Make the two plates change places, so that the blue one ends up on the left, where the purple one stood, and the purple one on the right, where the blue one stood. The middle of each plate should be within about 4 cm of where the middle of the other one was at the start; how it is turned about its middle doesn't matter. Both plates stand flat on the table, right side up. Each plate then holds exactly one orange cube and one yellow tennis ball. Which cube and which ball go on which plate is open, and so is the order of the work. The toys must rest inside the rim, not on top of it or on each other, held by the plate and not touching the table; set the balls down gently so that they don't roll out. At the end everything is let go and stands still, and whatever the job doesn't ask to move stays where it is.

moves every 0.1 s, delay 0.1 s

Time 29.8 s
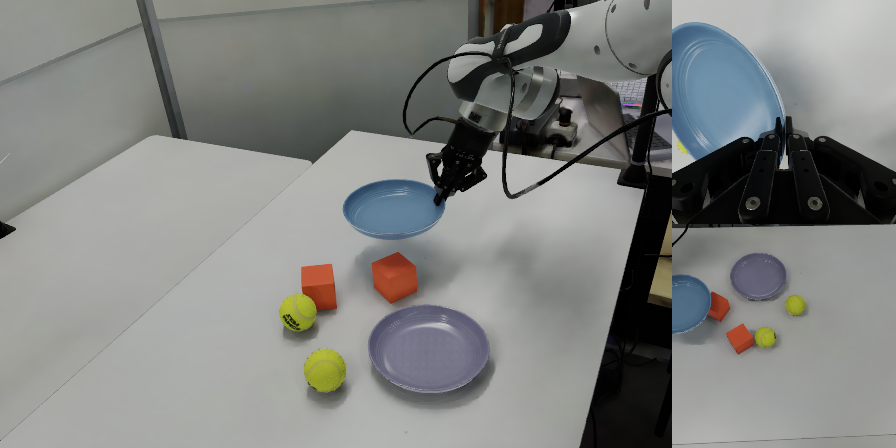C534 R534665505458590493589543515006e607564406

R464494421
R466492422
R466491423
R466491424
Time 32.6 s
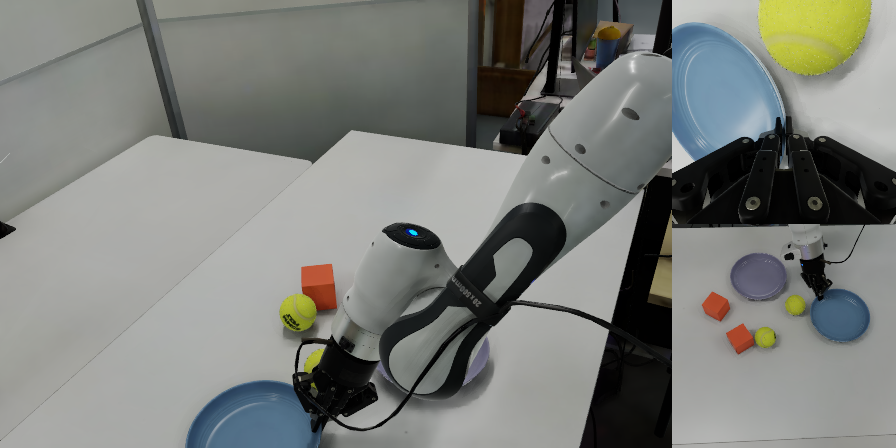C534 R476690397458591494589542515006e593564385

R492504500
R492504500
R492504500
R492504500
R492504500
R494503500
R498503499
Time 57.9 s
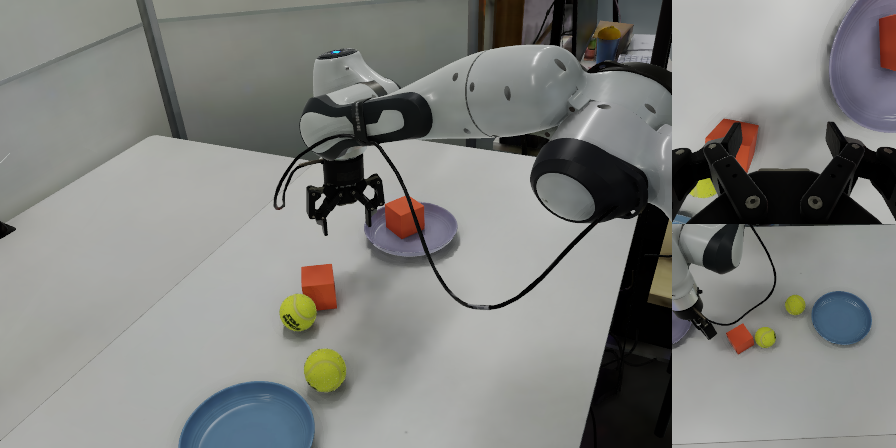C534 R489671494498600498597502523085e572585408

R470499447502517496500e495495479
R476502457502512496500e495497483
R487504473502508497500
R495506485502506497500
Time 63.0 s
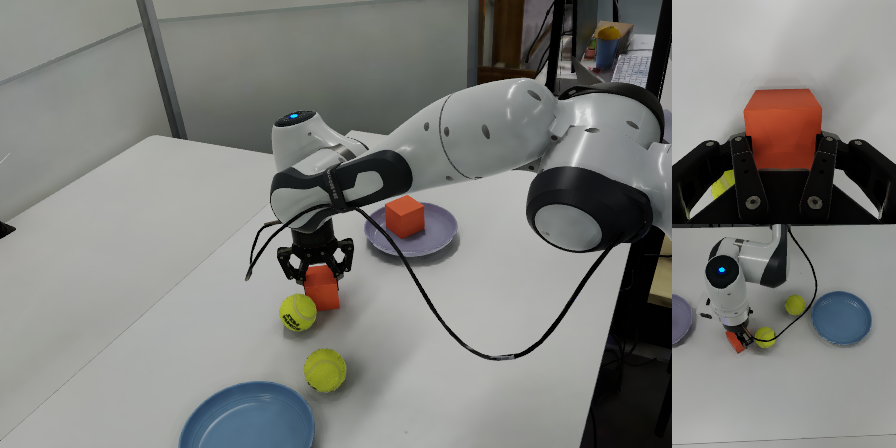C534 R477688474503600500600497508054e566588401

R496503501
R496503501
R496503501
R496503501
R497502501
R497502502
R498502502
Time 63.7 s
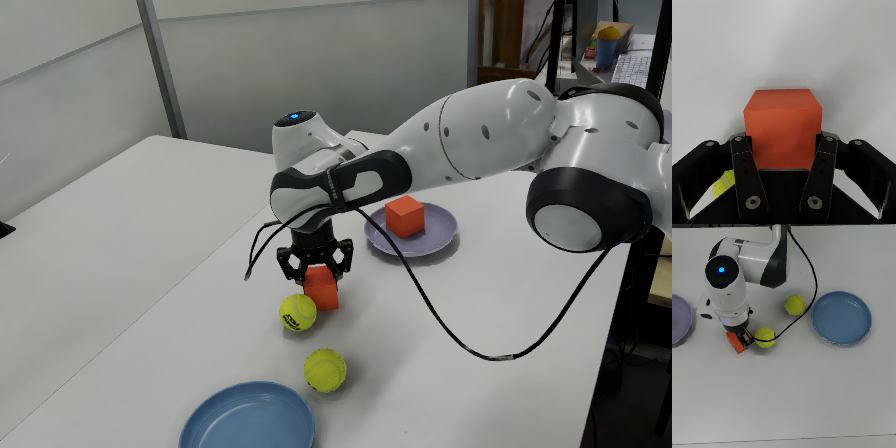C534 R477688474502600500600498508054e566588401

R498502502
R498502502
R498502502
R498502502
R499502502
R499502501
R500496501
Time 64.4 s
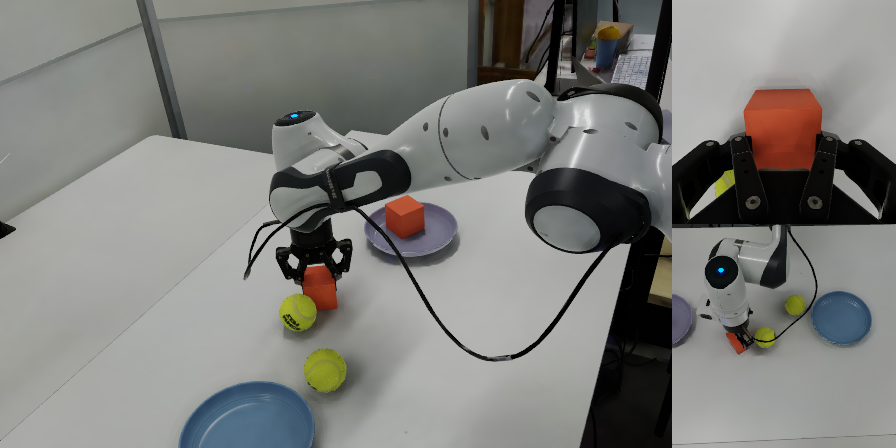C534 R476688474502600499600498508054e566588401

R500489501
R500470501
R501452500
R503440498
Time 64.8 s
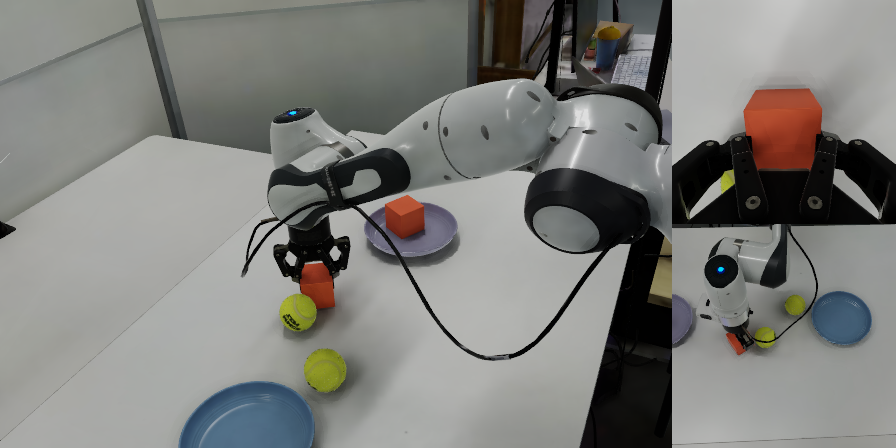C534 R475685474501600500600499508054e566588401

R507433497
R506443483
R505456470
R499473447501502497490
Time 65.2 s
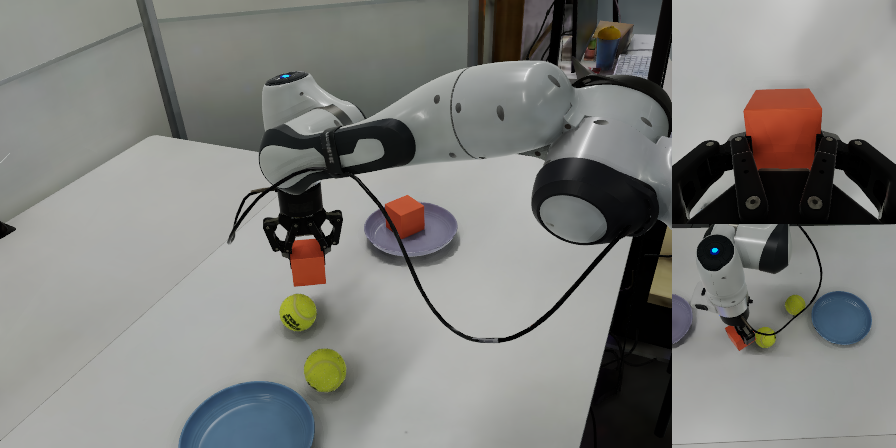C534 R472670472499600498600502510054e568586400

R494485428502502496490
R493492413502503496490
R493494407502503496490
R494494408502503497490
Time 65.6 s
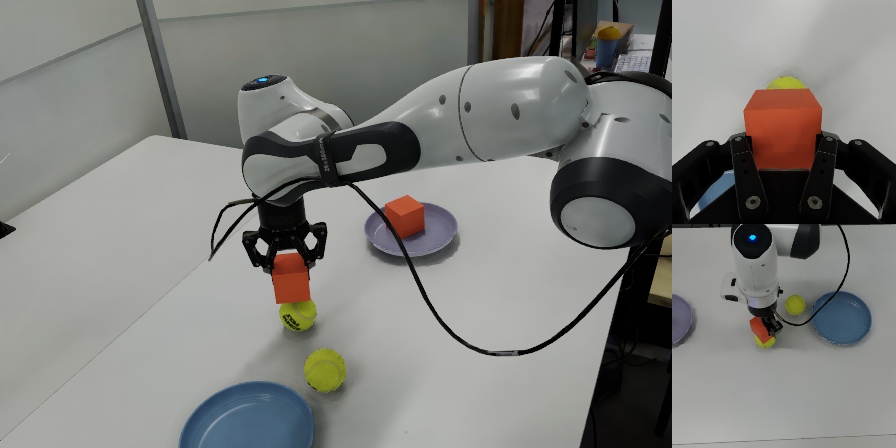C534 R465667452500600498599501511054e569582393

R495493411502503498490
R496493414503504498490
R496494416503504499490
R495499416503504499490
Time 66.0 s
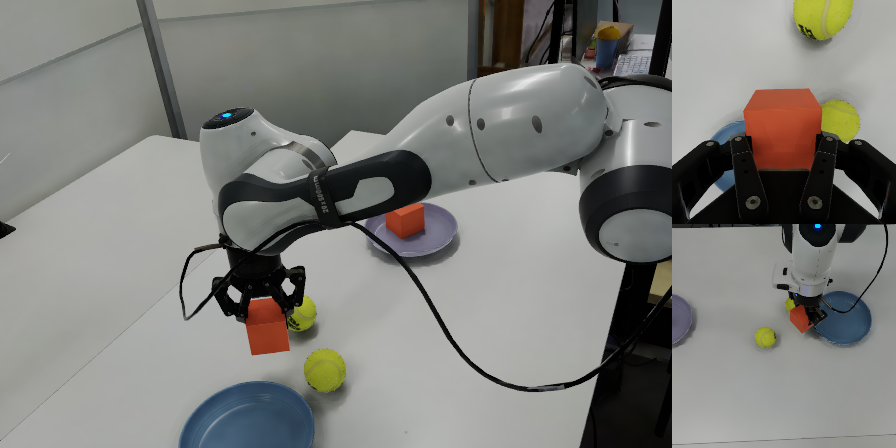C534 R459667424501600497599500511054e570580383

R494503417503503499490
R495513424503503499490
R495521431503503499490e500501483
R498530451504504499490e497504488
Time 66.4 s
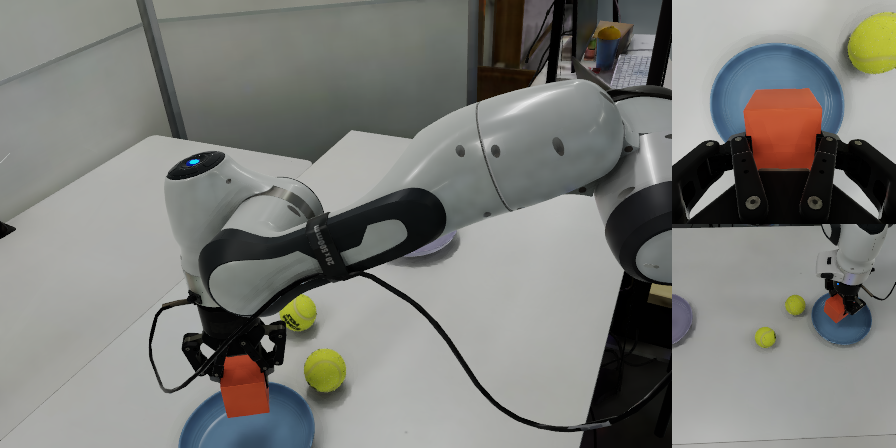C534 R454669399501600497599500511054e570579376

R500536469504504498490
R503534488504504499490
R505529499504503499490
R507521503504503499490
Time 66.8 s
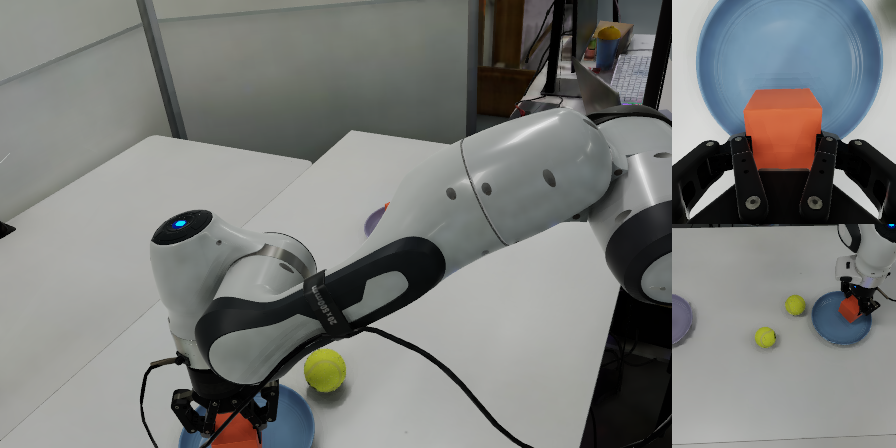C534 R451681384501600497599499510054e567582373

R508514503503503499490
R508508502503503500490
R508505501502503500490
R508503501502503500490
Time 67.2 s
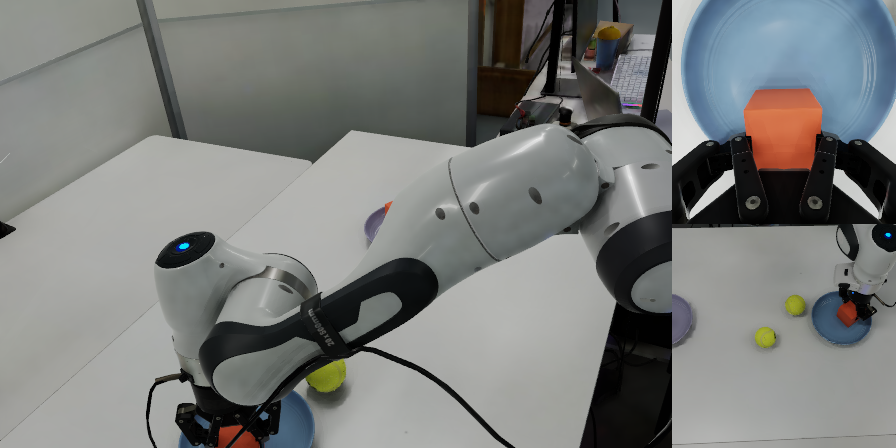C534 R451686385501600498599499510054e565584372

R508503501502503499490
R508503501502502499490
R508503501502502499490
R508503501502502499490
R508503501502502499490
R508503501502502499490
R508503501502502499490
R508503501
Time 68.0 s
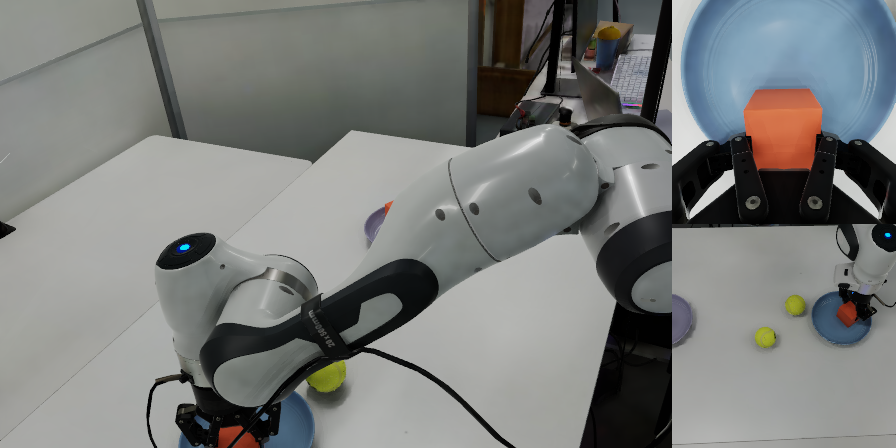C534 R451687385501600498600499509054e565584372

R508503501
R505502500502502499524
R502501499502502499524
R502501499502501499531
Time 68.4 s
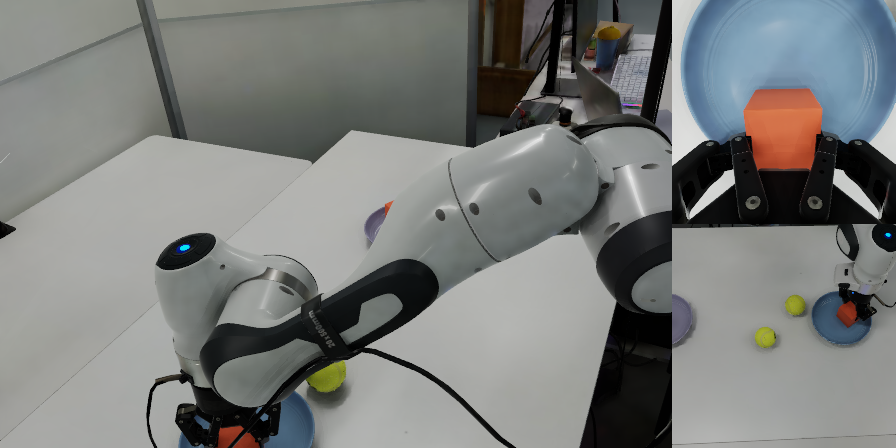C534 R451687385501600498600499509057e565584372

R501500500502501499524
R501498501502501500511
R500495502
R500494502
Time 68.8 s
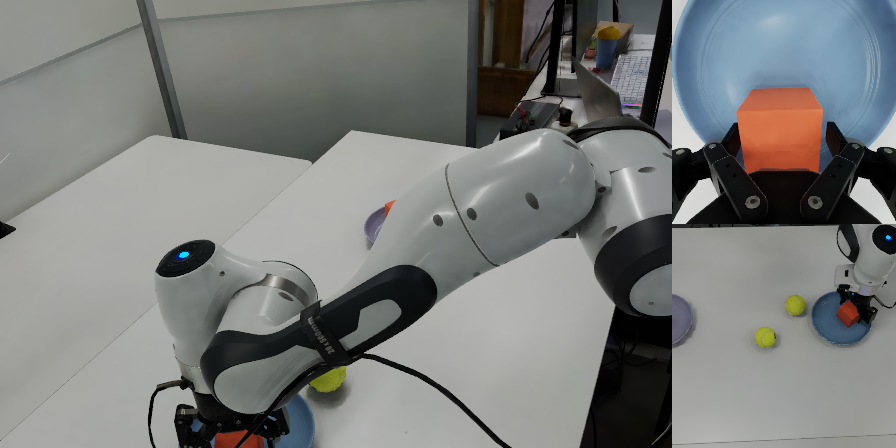C534 R451689384502600498600498509085e564585372

R501493502
R501493502
R501494502
R501494502
R501494502
R501486502
R501479502
R501462502
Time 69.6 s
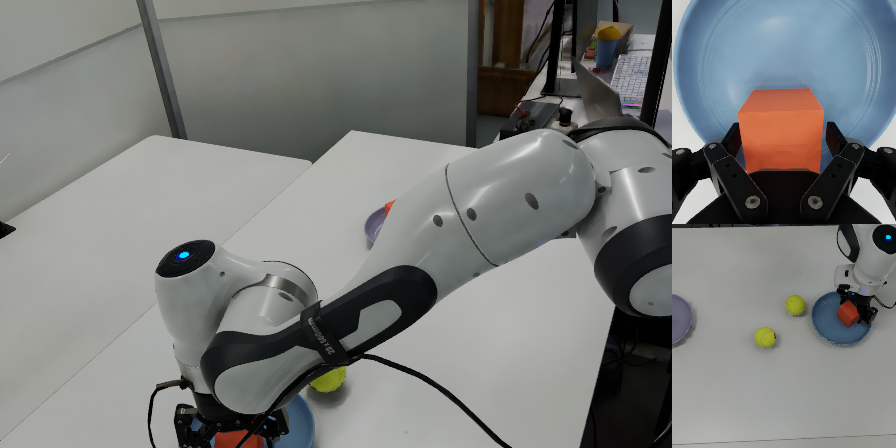C534 R451688384501600499600499508085e565585372

R503446502
R516442515501502499500
R528445528501503498500
R546460550501507498500
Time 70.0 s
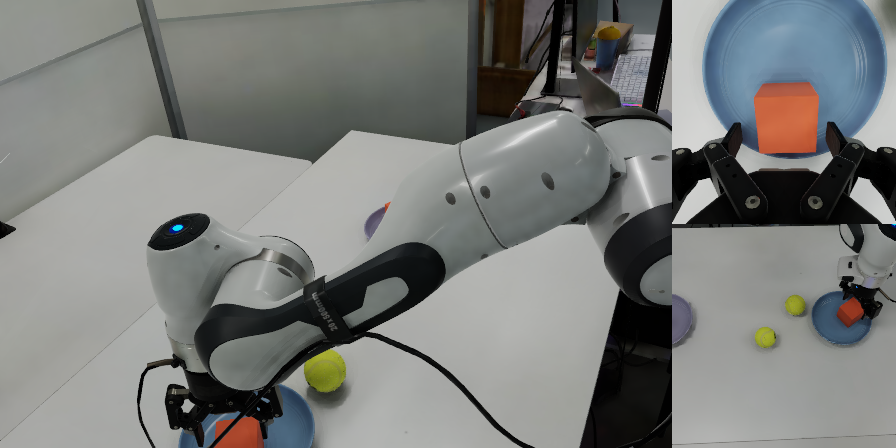C534 R450677385500600499600500508085e568582373

R561474564500511498500
R571488569500512498500
R574495569499512499500
R566501556499508499500
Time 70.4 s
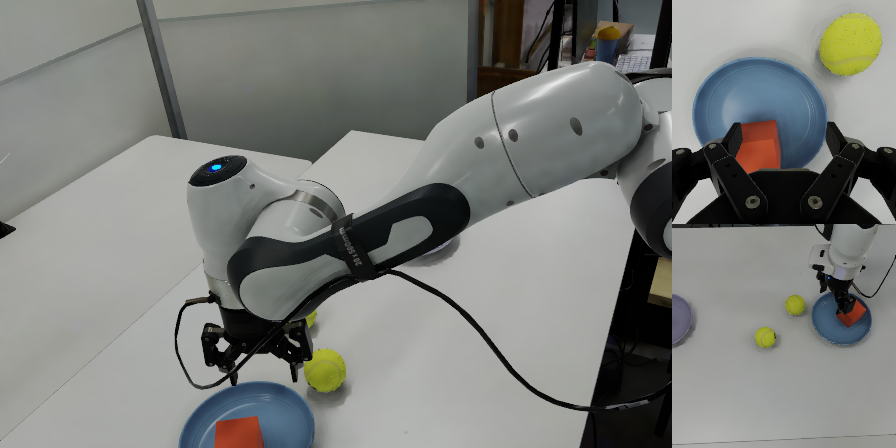C534 R463671405501600500600499497085e576574378

R558505545499505500500
R541508527
R529509514
R518505504
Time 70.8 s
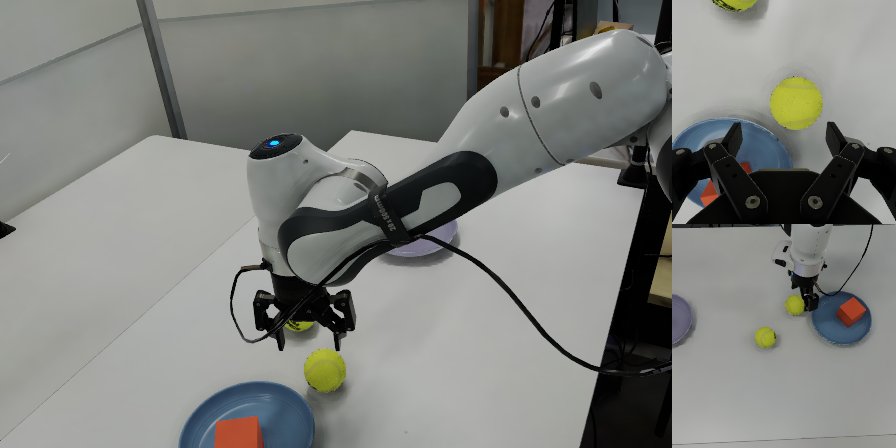C534 R477673420502600500599498488085e583569382

R512500501500497500500
R508495500500497500500
R507493500500497501500
R507492500500497501500
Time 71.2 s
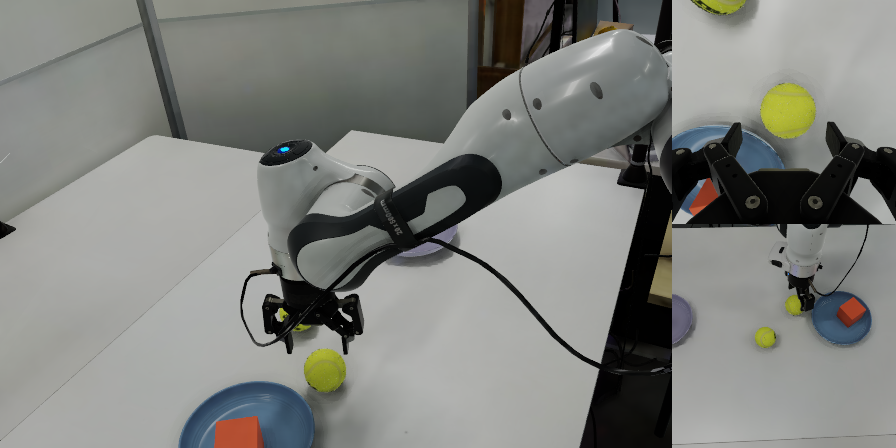C534 R479676420502600500599498488085e584568382

R507493500500497500500
R507493500500497500500
R507493500500497500500
R507493500500497500500
R507493500500497500500
R507493500
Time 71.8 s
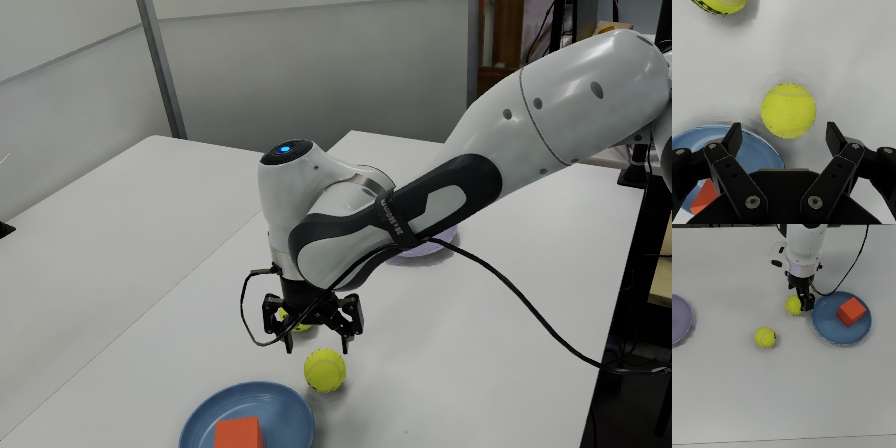C534 R479676420502600500599498488085e585568382

R507493500
R506495500
R505497500
R503499499
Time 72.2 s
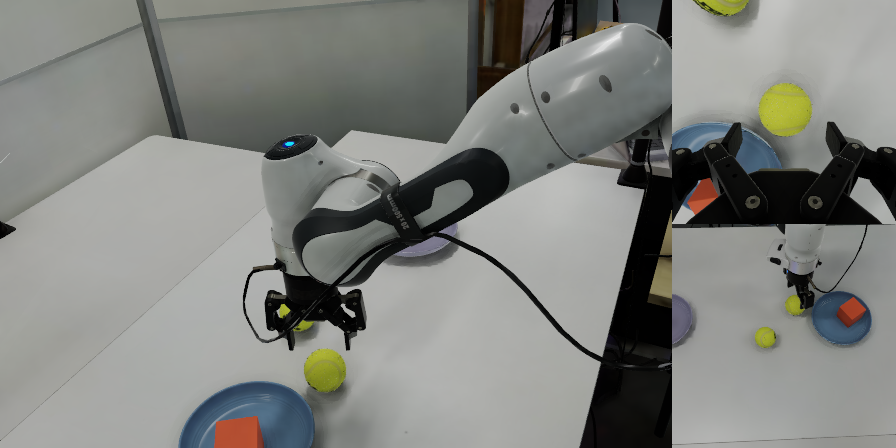C534 R480674421501600500600499491085e586567382

hold
hold
hold
hold
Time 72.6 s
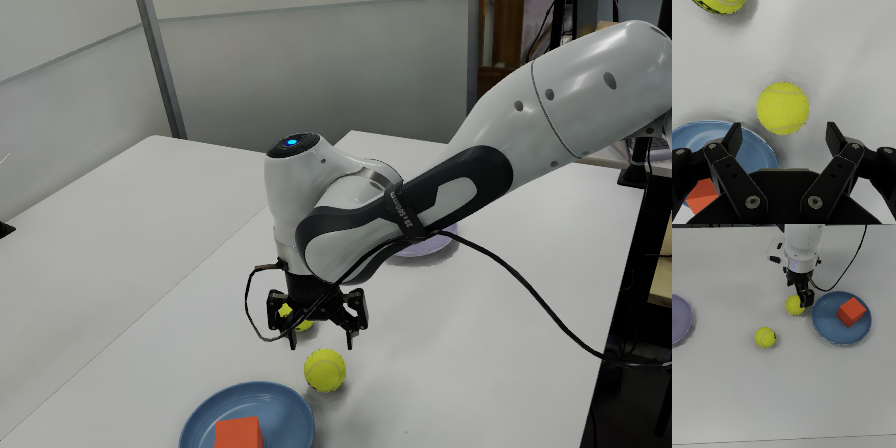C534 R480674420501600499600499491085e587567382

hold
hold
hold
hold
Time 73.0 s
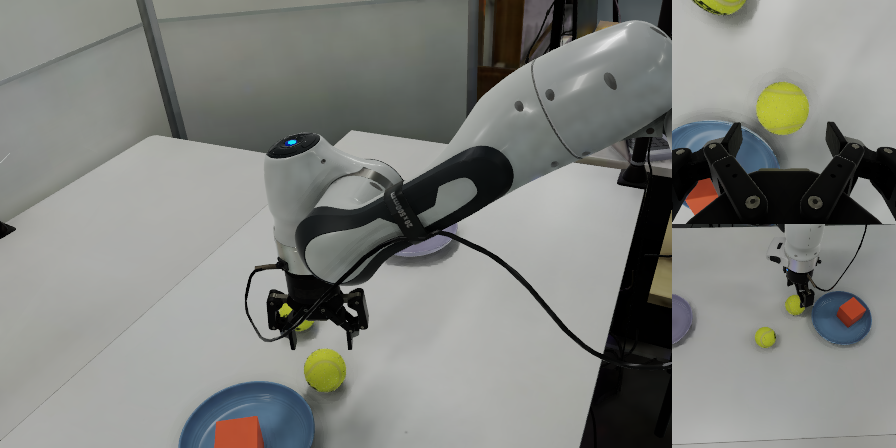C534 R480674420501600500600499491085e587567382

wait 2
R499501501
R499501501
R497507502
R495512502
R494525502
R494535502
R493538502
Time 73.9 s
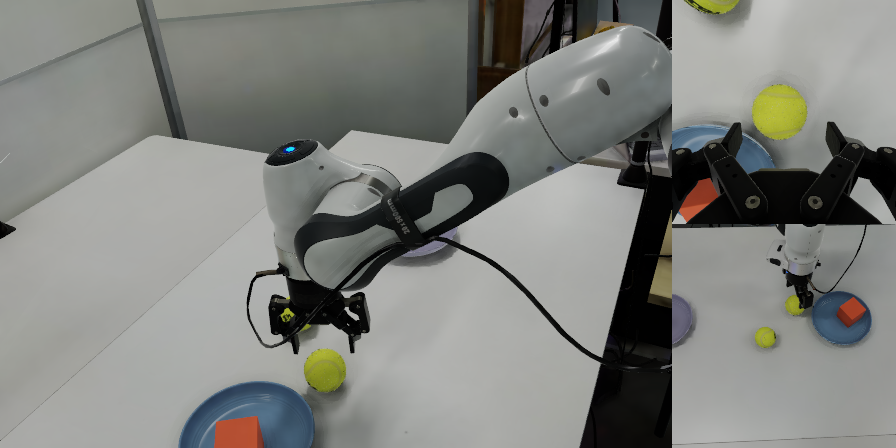C534 R481677421503600500600497491085e585568382

R493538500
R495529498498500503500
R497521496498500503500
R497512495498500503460
